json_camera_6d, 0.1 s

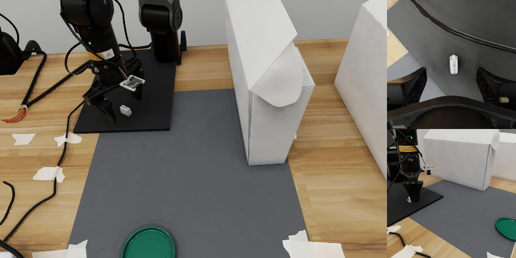R -154 -53 586, 8 66 75, 56 -65 51, 75. Camera 446, -8 -63 -77
{"arm": {"position": [-0.154, -0.053, 0.586], "rotation": [-0.824, -0.380, 0.419, 0.561, -0.652, 0.511], "gripper": 0.075}}

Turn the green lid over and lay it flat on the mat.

{"arm": {"position": [-0.147, -0.035, 0.549], "rotation": [-0.754, -0.376, 0.538, 0.654, -0.496, 0.570], "gripper": 0.099}}
